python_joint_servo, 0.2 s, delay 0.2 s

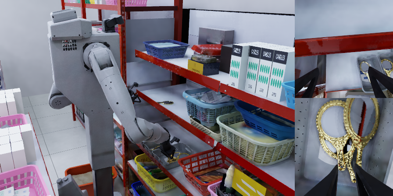R joints -13 -50 60 96 -71 -34 -29, 425 -216 49, 34 12 -93, 31 -95 -1, 30. L joints -38 5 4 -136 5 46 0, 364 254 309, 78 1 -62, 0 -100 -1, 89. Camera -302 -1632 1050, 35 87 -34, 93 -37 0
right.servo_j([-0.221, -0.871, 1.045, 1.668, -1.247, -0.598, -0.514])
right.gripper.move(0.030)
left.servo_j([-0.668, 0.085, 0.069, -2.372, 0.095, 0.811, -0.003])
left.gripper.move(0.089)

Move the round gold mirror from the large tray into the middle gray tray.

right.servo_j([-0.240, -0.873, 1.077, 1.660, -1.129, -0.498, -0.416])
right.gripper.move(0.032)
